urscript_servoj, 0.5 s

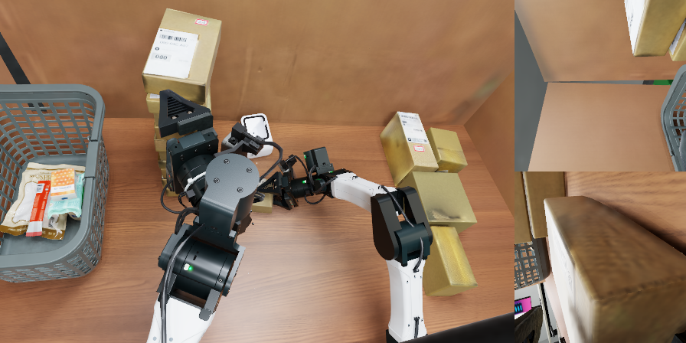R joints 15 136 90 -18 -59 33, 447 17 39, 3 89 -45, -4 -45 -89, 68. L joints -24 64 86 -23 -51 90, 321 243 512, 90 43 0, -1 1 -100, 102. Camera -17 198 921, 52 -16 -84, -9 -99 13
servoj([0.2570, 2.3652, 1.5703, -0.3109, -1.0247, 0.5754]) # right
rq_move(88) # right
servoj([-0.4219, 1.1197, 1.4965, -0.3998, -0.8940, 1.5686]) # left
rq_move(3) # left

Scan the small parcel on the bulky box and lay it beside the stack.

servoj([0.1438, 2.2160, 1.4490, -0.5188, -1.0724, 0.3505]) # right
rq_move(69) # right
rq_move(1) # left
